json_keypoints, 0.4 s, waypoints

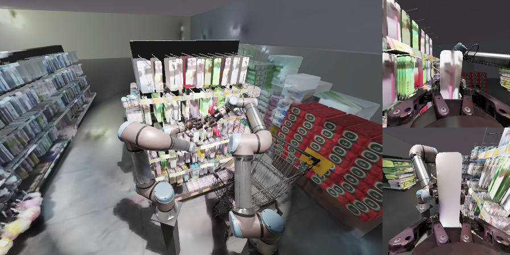R 516 176 1201, -60 65 -46, 73 69 3, 54. L 509 180 1252, 69 -72 0, -72 -69 -3, 54. Camera -466 0 1823, 81 23 -54, 27 -96 0
{"right": {"points": [588.1, 97.7, 1256.1, 489.0, 150.5, 1199.6, 543.0, 201.7, 1201.8]}, "left": {"points": [425.7, 266.2, 1251.5, 482.1, 154.0, 1250.8, 535.4, 205.2, 1253.1]}}

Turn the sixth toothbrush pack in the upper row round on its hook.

{"right": {"points": [595.9, 89.1, 1262.3, 487.8, 133.4, 1205.5, 560.0, 201.7, 1208.4]}, "left": {"points": [426.0, 265.7, 1251.1, 496.7, 167.3, 1250.8, 521.0, 190.5, 1251.8]}}
